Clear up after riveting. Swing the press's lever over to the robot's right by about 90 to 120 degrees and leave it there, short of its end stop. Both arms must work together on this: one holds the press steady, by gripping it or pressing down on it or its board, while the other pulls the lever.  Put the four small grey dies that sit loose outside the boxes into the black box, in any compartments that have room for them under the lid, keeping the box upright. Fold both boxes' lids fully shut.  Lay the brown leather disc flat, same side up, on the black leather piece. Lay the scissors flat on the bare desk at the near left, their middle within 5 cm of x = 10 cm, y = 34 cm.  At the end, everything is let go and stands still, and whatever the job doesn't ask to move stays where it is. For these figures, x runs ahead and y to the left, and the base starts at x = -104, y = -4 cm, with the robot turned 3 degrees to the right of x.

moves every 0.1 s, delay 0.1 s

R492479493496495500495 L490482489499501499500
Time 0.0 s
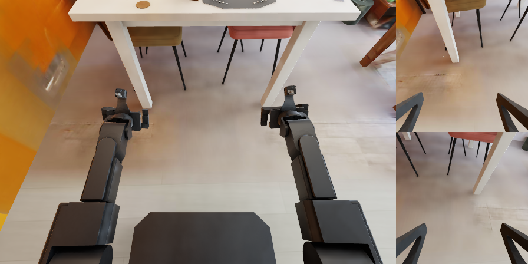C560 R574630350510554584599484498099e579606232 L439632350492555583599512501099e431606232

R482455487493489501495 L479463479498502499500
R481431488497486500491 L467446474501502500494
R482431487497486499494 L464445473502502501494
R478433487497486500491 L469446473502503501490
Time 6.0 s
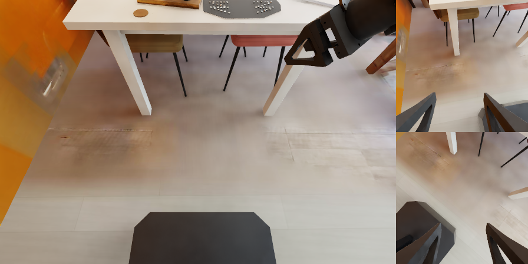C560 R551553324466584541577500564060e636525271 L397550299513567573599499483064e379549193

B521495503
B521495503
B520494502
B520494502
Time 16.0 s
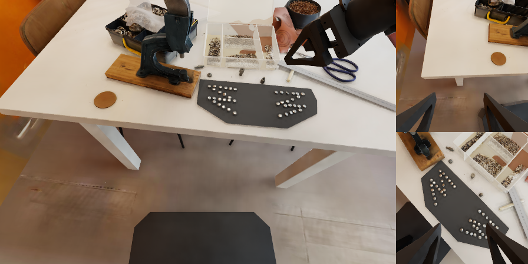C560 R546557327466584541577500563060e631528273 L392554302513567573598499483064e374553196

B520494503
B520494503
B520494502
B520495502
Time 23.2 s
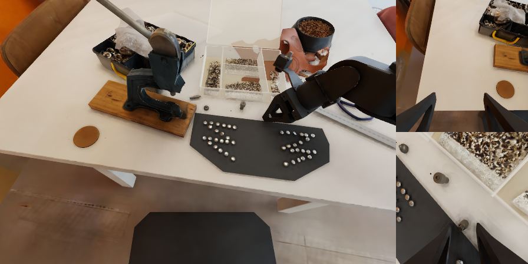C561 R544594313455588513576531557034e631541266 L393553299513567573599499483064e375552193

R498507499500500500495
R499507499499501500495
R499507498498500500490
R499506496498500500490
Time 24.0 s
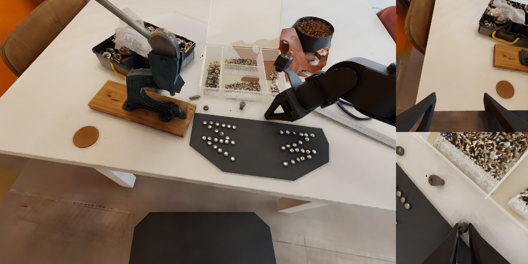C561 R545595315455588515577530556013e631542266 L393553299513567573599499483064e375552193

R499503496499500500494
R498503495498499500495
R498503495498499500505
R500493495
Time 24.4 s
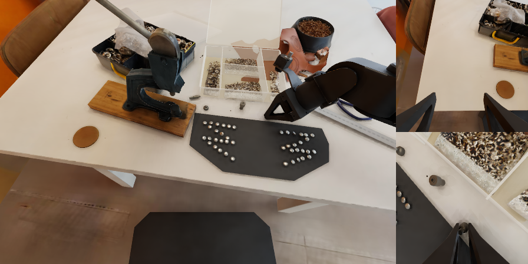C561 R545595315455588515577530556013e631541266 L393553299513567573599499483064e375552193

R502483494
R506470496
R507458498
R507466503504500501500
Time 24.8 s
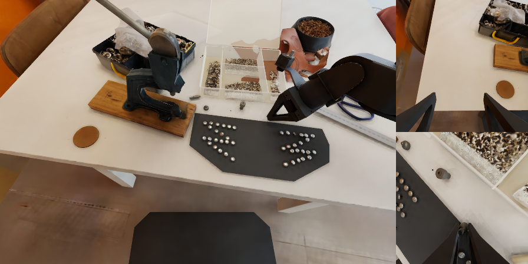C561 R546590312456589511577532555013e632540265 L393553299513567573599499483064e375552193

R502483502503500501500
R500495499e501502497
R499495498
R498496498
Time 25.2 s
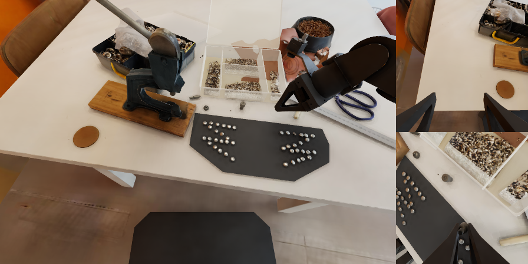C561 R547585313456589513577530556013e633537264 L393553299513567573599499483064e375552193

R499496498
R499496498
R499496498
R499496498
R499496498
R499496498
R499497499
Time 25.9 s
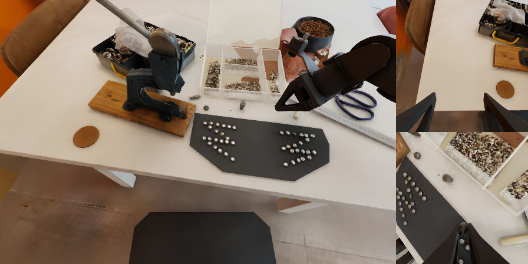C561 R547584313455588514577531556013e633537264 L393553299513567573599499483064e375552193

hold
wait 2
R494497504
R488495508501499499500
R477492515
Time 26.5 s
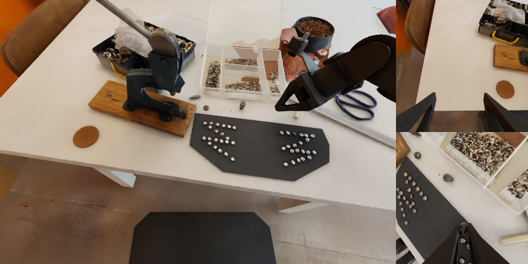C561 R546584313456589513577531555013e632538265 L393553299513567573599499483064e375552193

R472489522503499499500
R471489525502499498500
R471491524501499497500
R472490526502500497500
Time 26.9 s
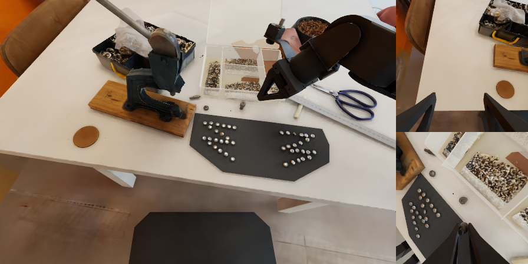C561 R535580319457589513576529558013e624540277 L393553299513567573599499483064e375552193

R472491525
R473492526502500497500
R474493526501500497500e471484530
R471493526501499497500e470481529
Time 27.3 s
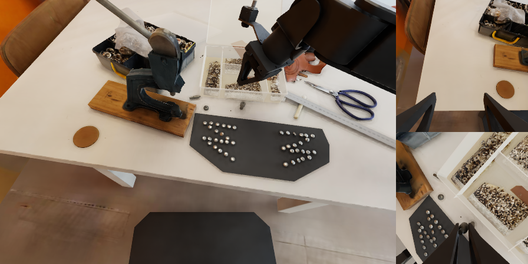C561 R523576327459590514576526559013e613539289 L393553299513567573599499483064e375552193

R473493527501500496500
R472495525501500497500
R472497525
R474498527501501497500
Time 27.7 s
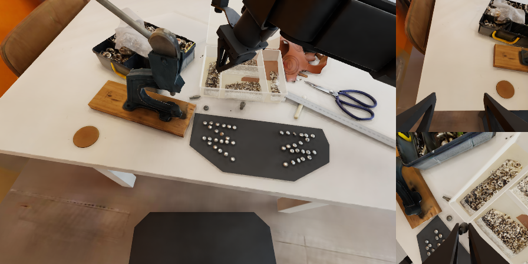C561 R511574336461591513576524561013e601534299 L393553299513567573599499483064e375552193

R473498528502501496500e466481520
R472498527502500496500e465479518
R473498527501500496500
R473501527500501497500
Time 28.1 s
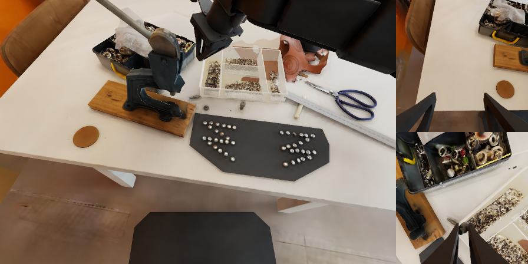C561 R500573345464592515575519563013e588529306 L393553299513567573599499483064e375552193

R474503526500501497500
R474501527501502497500
R474500528502502497500
R474504527502501497500e460486508
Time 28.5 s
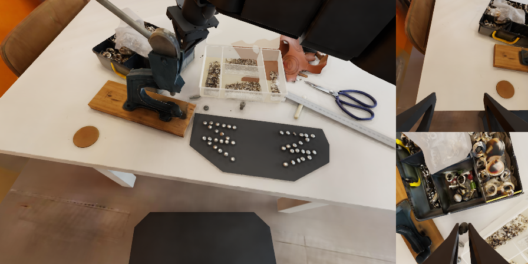C561 R488574352466593514575518564013e573527311 L393553299513567573599499483064e375552193

R475509527502501496500e459488506
R483509523500502496500
R490515516500503498500
R497519512501503499500
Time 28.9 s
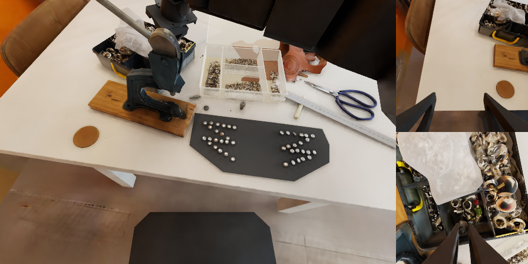C561 R477577360468594516575514565013e560525313 L393553299513567573599499483064e375552193

R500519507
R500520505
R497516504
R497513504
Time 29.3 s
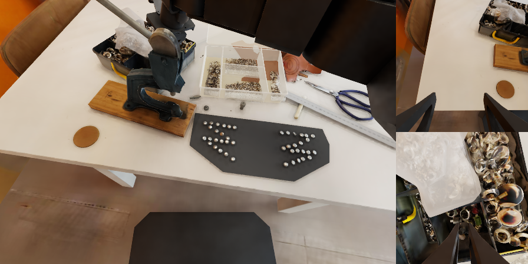C561 R476582362468593516576515564013e557527313 L393553299513567573599499483064e375552193

R500512504
R502511503
R501510503
R499510503
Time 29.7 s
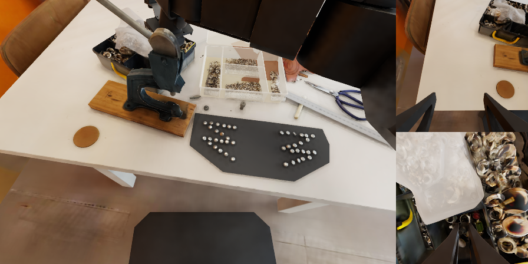C561 R475585363468593516576515563013e555529312 L393553299513567573599499483064e375552193

R498511503
R499510503
R501507503
R502504503
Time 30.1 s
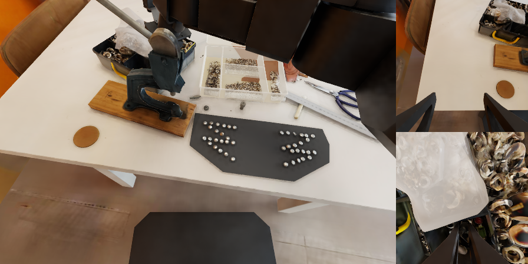C561 R474587363468593516576515564013e553530312 L393553299513567573599499483064e375552193

R502503502500500499514
R502503502500500499508
R502503502
R501502501
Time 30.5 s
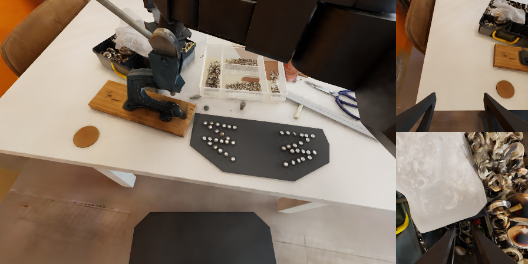C561 R474588363468594516576515564022e553530312 L393553299513567573599499483064e375552193

R501502501
R501502501
R501502501
R501502501
R501502501
R501502501
hold
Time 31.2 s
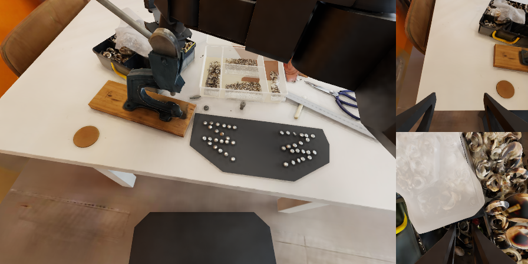C561 R475588364469594516576514563021e553530312 L393553299513567573599499483064e375552193

hold
hold
R502493498
R505486496
R509473495
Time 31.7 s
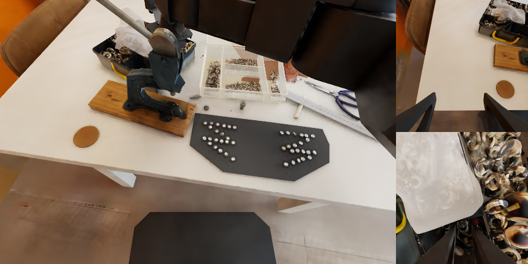C561 R475588363470594515576514563021e554529312 L393553299513567573599499483064e375552193

R513462494
R521462492503500501500
R523470483503500501500
R525480476502499500500
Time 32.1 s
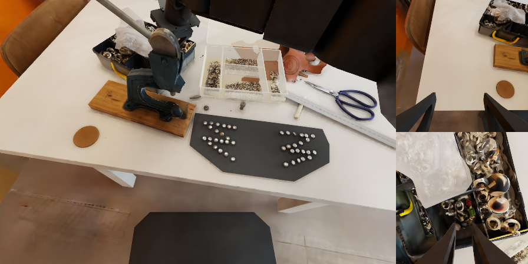C561 R482578360472594518578512562021e562525312 L393553299513567573599499483064e375552193

R525485474503498501500
R526488473503498501500
R528490472503498500500
R517492481
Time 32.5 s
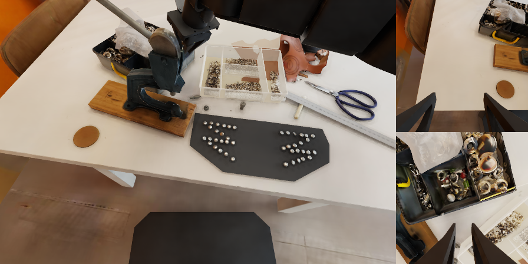C561 R492575351472594519579511561021e575524310 L393553299513567573599499483064e375552193

R516495481502498500506
R523497478502500499506
R530497473e533492489
R522497483e523490492
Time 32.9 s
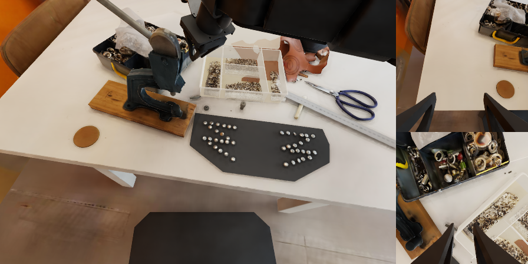C561 R500574344473594522579508561026e584524308 L393553299513567573599499483064e375552193

R520499481502499499500
R522497479504500500500
R529500471
R522500483
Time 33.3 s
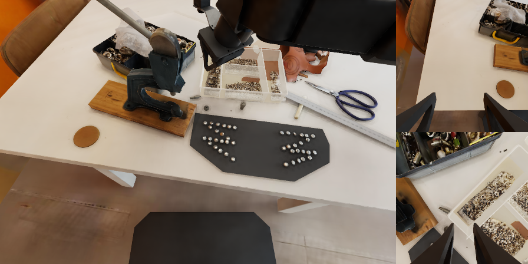C561 R509575337474593524579506561026e593523304 L393553299513567573599499483064e375552193

R519503482502500499505
R522507478502500499505
R529510469501499499500
R522506481
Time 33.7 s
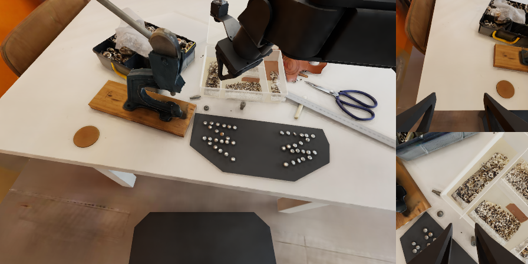C561 R518576330475593527580504560030e602523300 L393553299513567573599499483064e375552193

R518505480501499499500
R520506479
R526509475500500499500
R522508481
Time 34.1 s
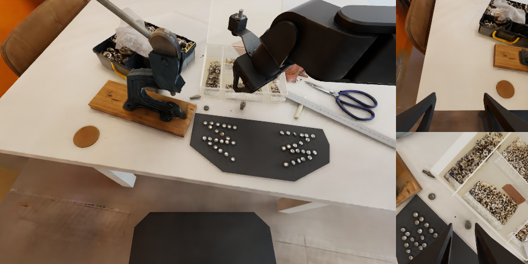C561 R526579323477593529581501559030e609524295 L393553299513567573599499483064e375552193

R509509488
R503512495501499500500
R503514497
R503512499
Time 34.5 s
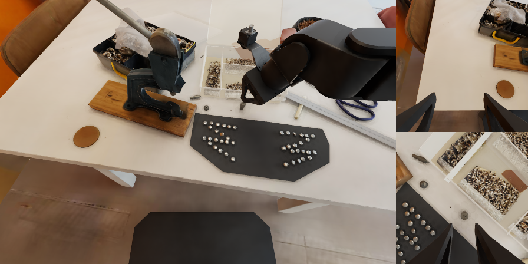C561 R530583320477593530581501559030e613526292 L393553299513567573599499483064e375552193

R502506500
R503505501
R503506502
R503508501
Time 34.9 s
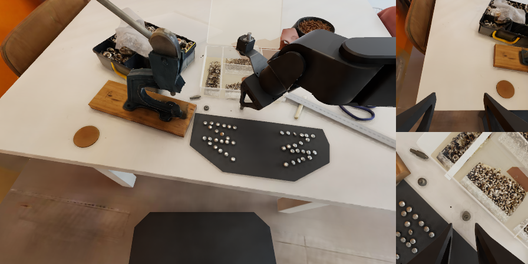C561 R529586320477593530580501560030e613528291 L393553299513567573599499483064e375552193

R503507501
R503505501e502507498
R503505501e502507498
R502503501
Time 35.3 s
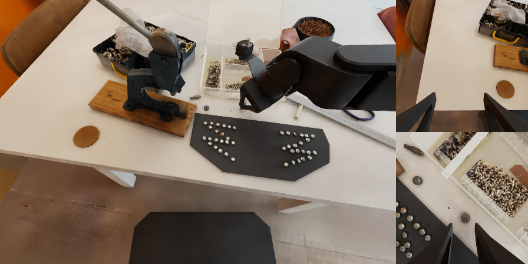C561 R530589319477593530580500560030e613529291 L393553299513567573599499483064e375552193

R502498503
R502497503
R501497503
R501497503
R501497502
R501497502
R501497502
R501497502
R501497502
R501498502
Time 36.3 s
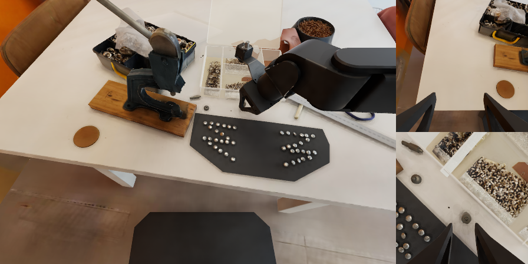C561 R530590319477593529580501560030e613531291 L393553299513567573599499483064e375552193

R502499501
hold
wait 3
R500504502
R499509504
